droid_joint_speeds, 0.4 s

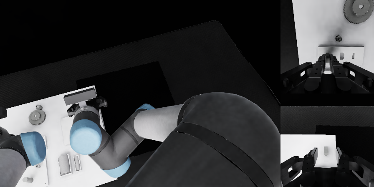R joints -152 -59 124 -195 -110 21, 521 81 73, 71 -2 -71, -2 -100 1, 38. L joints -183 -79 129 -140 -90 -1, 442 361 48, 1 0 -100, -3 -100 0, 9. Camera 159 -1 775, 42 -14 -90, -32 -95 0

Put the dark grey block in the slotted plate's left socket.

[0.00, 0.00, 0.00, 0.00, 0.00, 0.00, 0.55, 0.00, 0.02, 0.01, -0.03, 0.00, 0.00, 0.99]
